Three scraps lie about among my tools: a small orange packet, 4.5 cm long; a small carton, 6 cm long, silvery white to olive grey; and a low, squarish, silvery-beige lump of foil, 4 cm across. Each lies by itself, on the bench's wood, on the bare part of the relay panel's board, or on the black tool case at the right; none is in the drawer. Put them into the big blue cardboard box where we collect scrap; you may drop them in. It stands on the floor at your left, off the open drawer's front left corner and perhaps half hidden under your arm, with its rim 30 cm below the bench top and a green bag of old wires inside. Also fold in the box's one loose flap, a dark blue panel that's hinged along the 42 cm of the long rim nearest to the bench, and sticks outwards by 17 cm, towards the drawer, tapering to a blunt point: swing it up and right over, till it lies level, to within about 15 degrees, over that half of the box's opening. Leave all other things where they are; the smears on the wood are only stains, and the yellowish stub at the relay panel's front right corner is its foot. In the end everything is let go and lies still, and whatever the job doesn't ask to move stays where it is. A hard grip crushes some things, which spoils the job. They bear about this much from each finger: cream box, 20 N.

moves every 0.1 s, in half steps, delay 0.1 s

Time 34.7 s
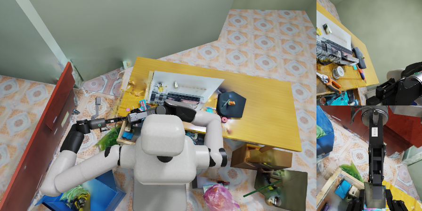C564 R458749354424564512480460590036e581740343 L459749354595516528526410465030e388714258

L500500500500500500488
L500500500500500500488
L500500500501500498489
L500498500501500498491
L500498500500500500494
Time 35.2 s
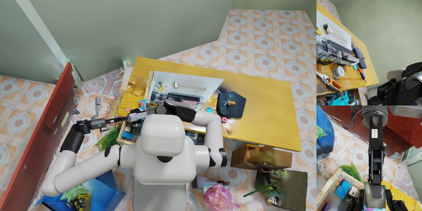C564 R457749353424564511480460590036e581740343 L459749354595516528526410465016e388714258

L500498500500500500495
L500498500500500500504
hold
hold
hold
R502500501500500500536
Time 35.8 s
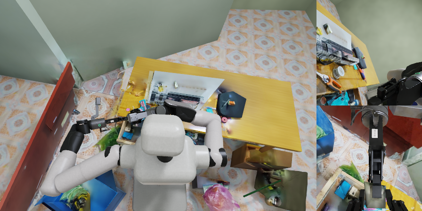C564 R457749353424564511480460590036e581740343 L459749354595516528526410465016e388714258

R502502501500500500536
R500500500500500500527
R499498498500500500508
hold
R497498497
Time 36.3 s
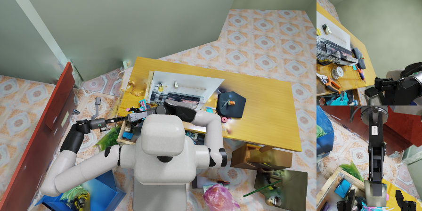C564 R458749354424564512481461590069e581740343 L459749354595516528525410464016e388714258

R499498498
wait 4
L485514508499494502500e501502496
L442550529497478512500e508508488
L380600549491458523500e515516475
L319644550485442531500e523522465
L270678526479430538500e531528459
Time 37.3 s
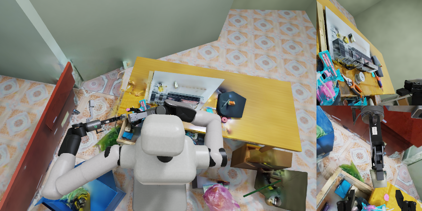C564 R458749354424564512481460590069e581740343 L443763361585528545542413475016e390716255

L238702479471424542500e536532454
L338624470481454524500e525522472
L342626434477454523500e527522472
L301662387466444532500e534528468
L354626398471458521500e526520474
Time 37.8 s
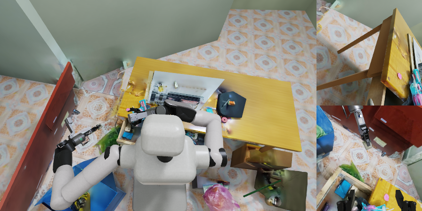C564 R458749354424564512481460590069e581740343 L391803353541561568568430521016e397722246

L386604388474464518500e525518478
L376614360471460523500e529522477
L386620332465458519500e532520476
L440568396480474511500e518514487
L479524463493490504500e507506496
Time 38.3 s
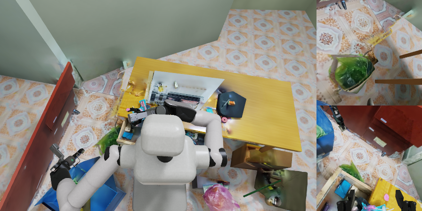C564 R458749354424564512481460590069e581740343 L361832320505582557565454561016e404727240

L497504495
hold
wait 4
L487512488499496502500e504508501
L460548443491480508500e517526499
L441598379482460512500e536550498
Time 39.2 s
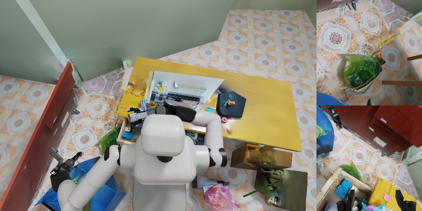C564 R458749354424564512481460590069e581740343 L357836315500584554562458566016e407729240

L454642320470448512500e554572501
L495672286462442510500e568586511
L554684276457444504500e575592521
L612678291455452498500e576588532
L643652327457462492500e570576539
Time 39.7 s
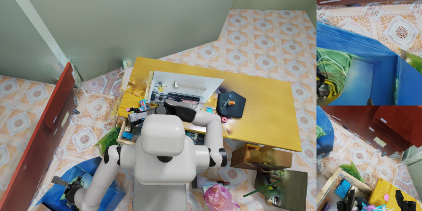C564 R458749354424564512481460590069e581740343 L355873266474595519529489595016e420746242

L639612378465474490500e556558537
L596566432479486492500e536536527
L543528475493494496500e515516513
L507506496
hold
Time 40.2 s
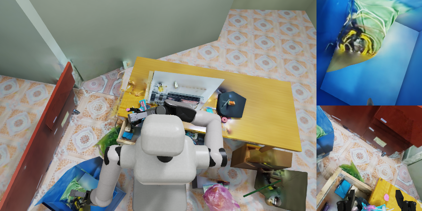C564 R458749354424564512481460590069e581740343 L377893244478597495514508599016e430757248

hold
hold
L498500499499500502540
L498500499499500502540
L502500501500500500540
L502500501500500500525
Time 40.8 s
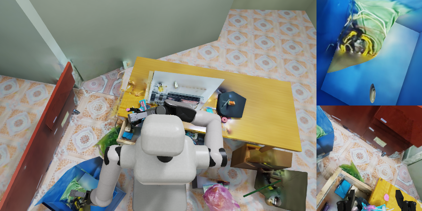C564 R458749354424564512481460590069e581740343 L377893244477597495513508599052e430757248

L501500498500500500513
L501500496500500500505
hold
hold
hold
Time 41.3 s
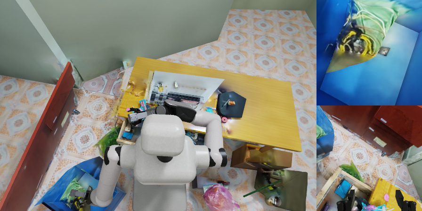C564 R458749354424564512481460590069e581740343 L377893244477597495513508599070e430757248

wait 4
R502502509500502500500e502500499
R508508538495512503500e509500496
R521518581486526504500e521502491
R542530622482540505500e531504486
R564542654477552506500e541504481
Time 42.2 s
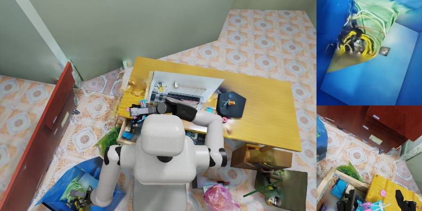C564 R461751367424562519496467594069e585740342 L377893244477597495513508599070e430757248

R592554674476560505500e546504478
R625566688474568505500e549502473
R656574688474574505500e552502471
R686582678474578503500e552500469
R707586657475576501500e549498468
